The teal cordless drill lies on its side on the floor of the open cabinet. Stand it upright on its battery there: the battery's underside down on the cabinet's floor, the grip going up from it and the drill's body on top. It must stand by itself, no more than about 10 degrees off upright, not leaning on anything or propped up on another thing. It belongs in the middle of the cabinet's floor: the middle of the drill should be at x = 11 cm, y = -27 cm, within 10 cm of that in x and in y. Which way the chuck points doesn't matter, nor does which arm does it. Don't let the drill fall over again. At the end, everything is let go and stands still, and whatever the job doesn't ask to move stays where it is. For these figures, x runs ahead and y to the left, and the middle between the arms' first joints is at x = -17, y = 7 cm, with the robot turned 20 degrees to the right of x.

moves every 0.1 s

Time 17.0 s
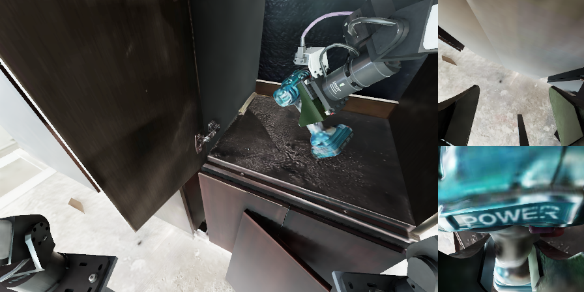C542 R554568355458574553575496566036 L414526347505555583600501494087

R475445550534490514490
R475447548533490514490
R476448546532490513490
R476446543536493517490
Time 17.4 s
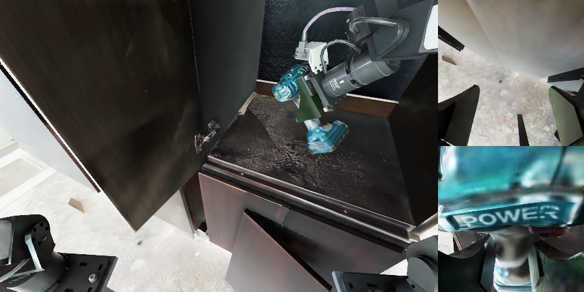C542 R552566357454569556575496566036 L414526347505555583600501494087

R477444539539497521490
R478442534541501524490
R480439532542503526490
R481436536540501521490
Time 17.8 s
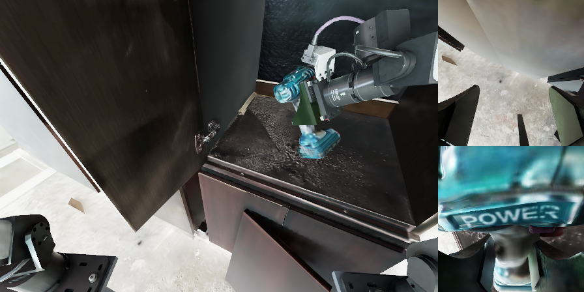C542 R550568355450559564579500561036 L414526347505555583600501494087

R483432540539498516490
R485429541538497512490
R486429539537495509490
R487431537536495507490
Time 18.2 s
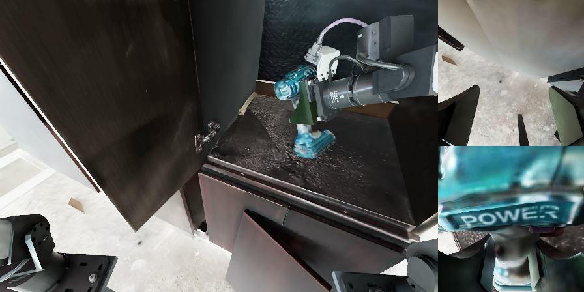C542 R549568356449552569582504558036 L414526347505555583600501494087

R487434535535494507490
R486434532538497512490
R486436529542501517490
R488439525545505521490
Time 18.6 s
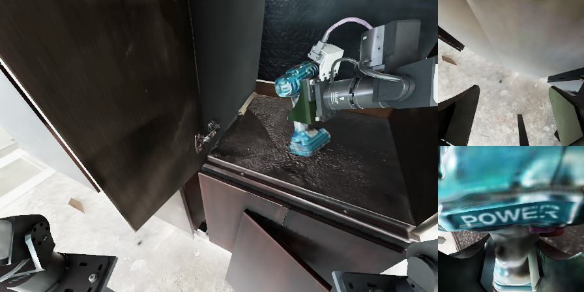C542 R548566357446543573582506557036 L414526347505555583600501494087

R490445523544506522490
R491447523546507523490
R493454524546507520490
R494463525546506518490
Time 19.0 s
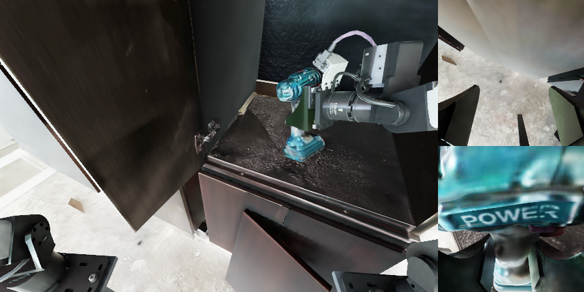C542 R547568357446535577584510554036 L414526347505555583600501494087

R495470524544505516490
R496480522542505514490
R497493519536505512490
R498502516532504511490
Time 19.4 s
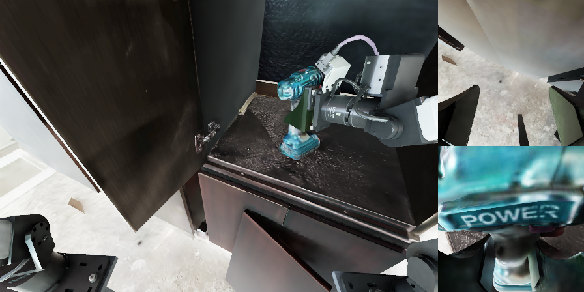C542 R547569358446527580584510553036 L414526347505555583600501494087

R498498515530504510490
R499497513528504508490
R500499512525505507490
R501503508520504506490
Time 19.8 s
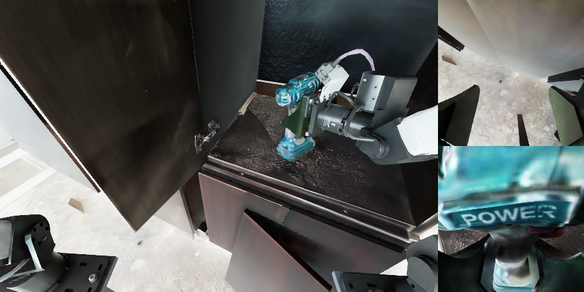C542 R546572360445516582584507555036 L414526347505555583600501494087

R502506505514504505490
R503508503508504503490
R503511502505504502490
R503515501503504501490
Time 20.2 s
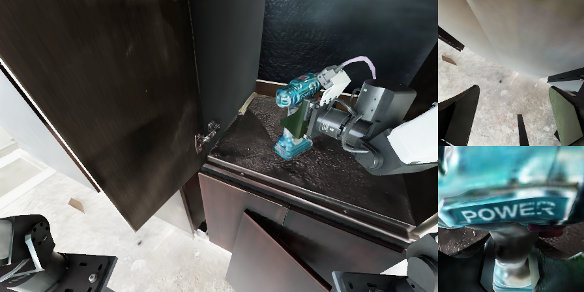C542 R545572360445509583583507555036 L414526347505555583600501494087

R504517501501504501490
R504520500500504500490
R504520500500504500490
R504520500500504500490
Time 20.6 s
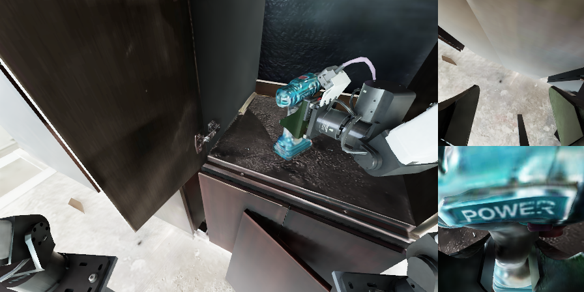C542 R545572361445508583583507555036 L414526347505555583600501494087

R504520499500504500490
R504520499499504500490
R504520499499504500490
R504520499499504500490
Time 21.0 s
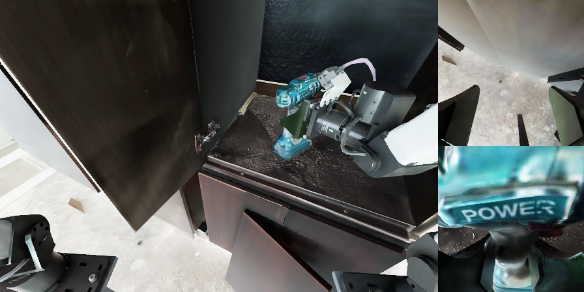C542 R545572361445507583584506555036 L414526347505555583600501494087

R504519499499504499490
R503519499498503499490
R503519500497503498490
R503518500495503498490
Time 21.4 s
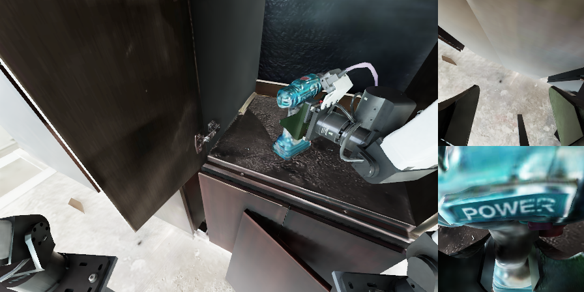C542 R546572361446503584584506554036 L414526347505555583600501494087

R503519499495502497490
R503519499494502497490
R503518499495502497490
R503518499494502497490
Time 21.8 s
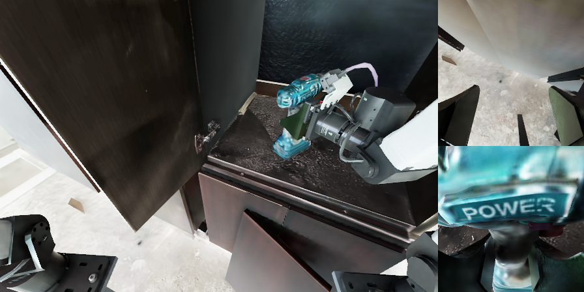C542 R546572361446503584584506554036 L414526347505555583600501494087

R503518499494502497490
R503519499494502497490
R503518499494502497490
R503519499494502497490
R503519499494502497490
R503519499494502497490
R503519499494502497540
R503518499494502497540
R503519499494502497540
R500519497493500499515
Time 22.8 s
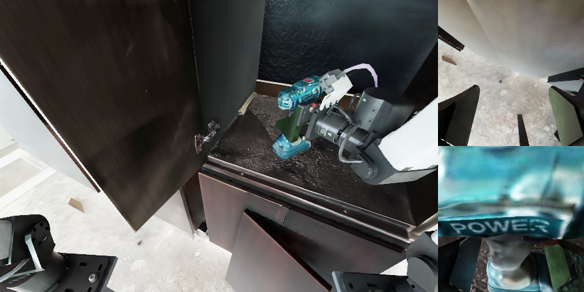C542 R546572361448503585585503552076 L414526347505555583600501494087

R500517496493500500511
R499513496494499500505
R499510496495499500500
R499509496495499500500
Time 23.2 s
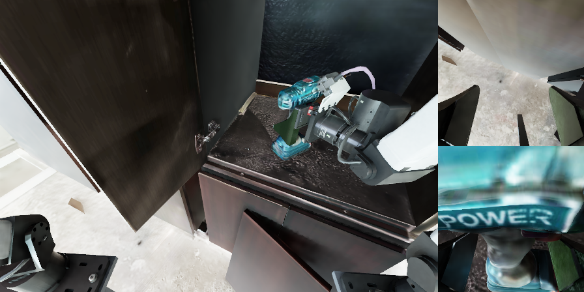C542 R546574361448505585586504552087 L414526347505555583600501494087

R499508496495499500500
R506506486496499500500
R512502478497500500500
R511497479
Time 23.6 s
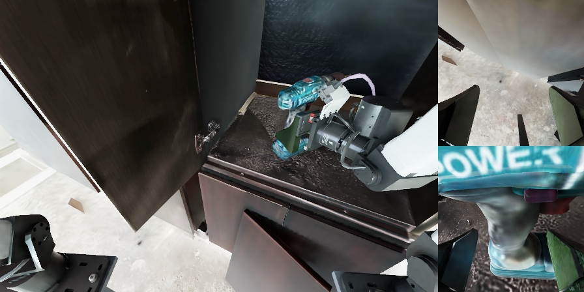C542 R548579358449512585586507551087 L414526347505555583600501494087

R511488482500499499500
R509487485499498498500
R509491483498497497500
R508497483496497497500
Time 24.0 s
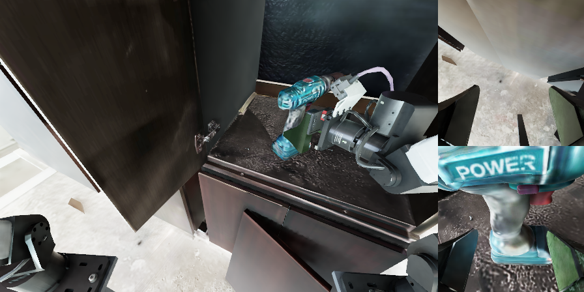C542 R552574353450512586587506550087 L414526347505555583600501494087

R504503486496497498500
R503503487495497498500
R503501488496497497500
R505496489496498497500
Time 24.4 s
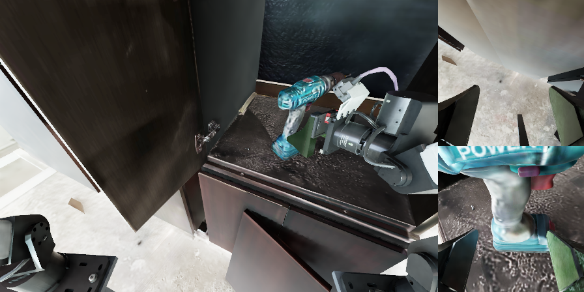C542 R553576350449518584586507550087 L414526347505555583600501494087

R504494490497498497500
R504495490496498497500
R504495493497498497500
R503493497
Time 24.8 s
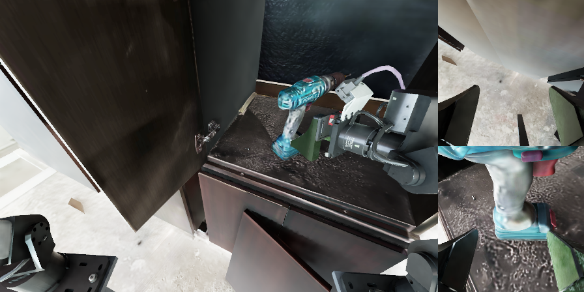C542 R554577346450525583587507550087 L414526347505555583600501494087

R501491501
R500488503503498500500
R500484505505498500500
R500483506505498500500
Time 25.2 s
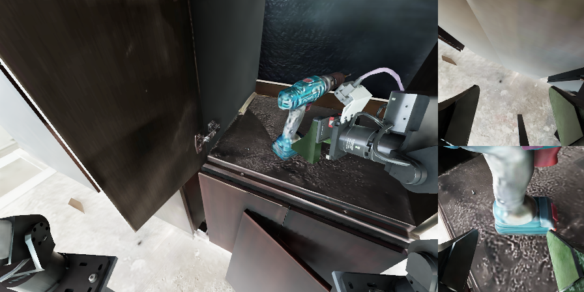C542 R555578345450527582586508550087 L414526347505555583600501494087

R499484505505498500500
R499489503504499500500
R499496500
hold
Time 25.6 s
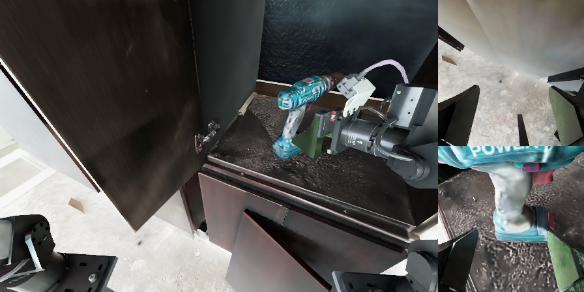C542 R554574347449524583586506551087 L414526347505555583600501494087

hold
hold
hold
hold
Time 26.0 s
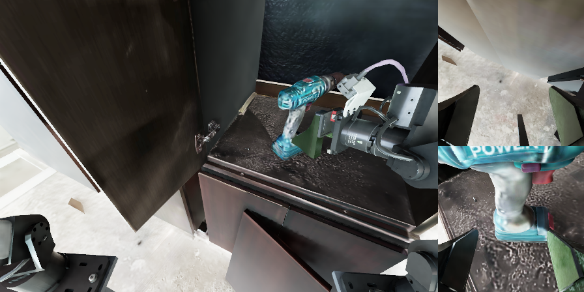C542 R554574347449524583586506551087 L414526347505555583600501494087

hold
hold
hold
hold
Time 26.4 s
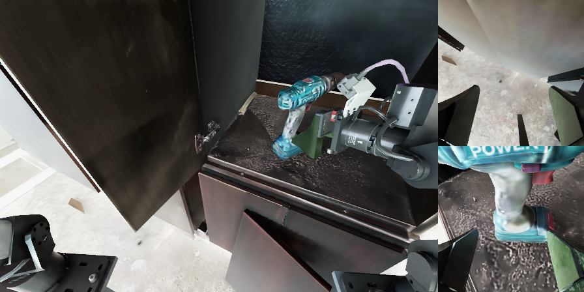C542 R554574347449524583586506551087 L414526347505555583600501494087

hold
hold
hold
hold
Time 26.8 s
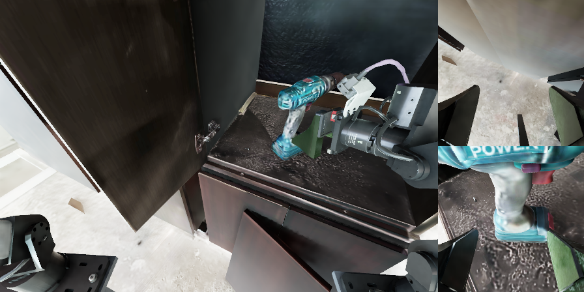C542 R554574347449524583586506551087 L414526347505555583600501494087

done
